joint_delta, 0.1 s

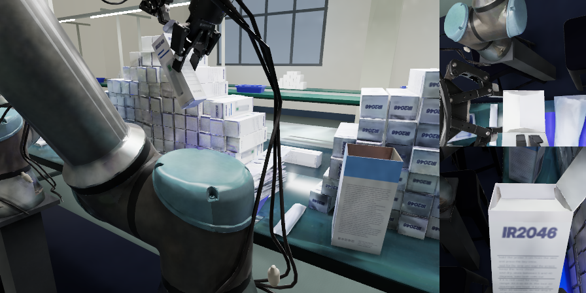R joints 89 -120 115 -84 -60 89, 280 -45 339, 0 50 -87, 100 -1 0, 48. L joints 52 -105 93 -86 -122 -37, 315 46 451, -23 -49 -84, 0 87 -50, 5. Camera -245 -486 347, 80 53 -29, 55 -84 0

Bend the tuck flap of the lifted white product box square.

R500500500500501500499 L503502495507499504501
